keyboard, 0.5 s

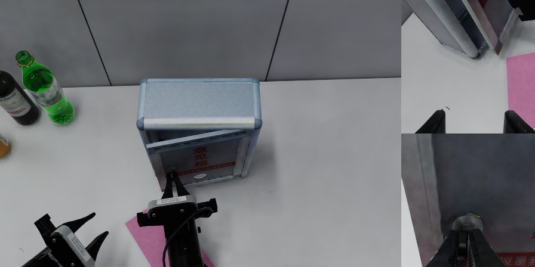R -63 720 238, -18 24 95, 98 1 19, 5. L -203 715 146, 46 55 69, 56 42 -71, 35. Camera 861, -1 91 42, 100 1 0

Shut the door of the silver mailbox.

R> a6 f1 w19 i1 e6 l4 x4 L> a2 r7 w21 k7 q5 l12 x10
